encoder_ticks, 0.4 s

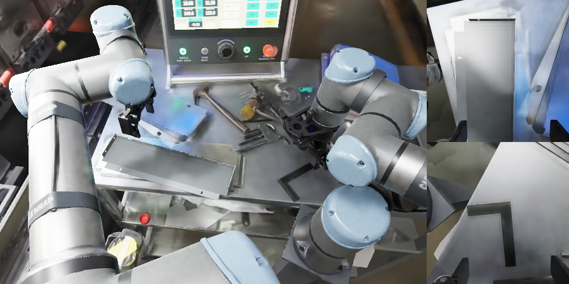R joints -105 -41 -150 -79 90 -69, 122 -475 116, 0 0 -100, 80 -60 0, 88. L joints -131 -144 -38 -88 90 -51, 551 -336 155, 0 0 -100, 18 -98 0, 88. Camera 155 8 764, 27 -51 -82, -88 -47 0
848,1581,338,1150,3073,1268,88,561,414,1617,1042,3074,1466,88

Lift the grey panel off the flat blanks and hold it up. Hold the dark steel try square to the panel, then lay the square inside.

846,1580,337,1152,3073,1266,88,558,389,1636,1043,3069,1462,88
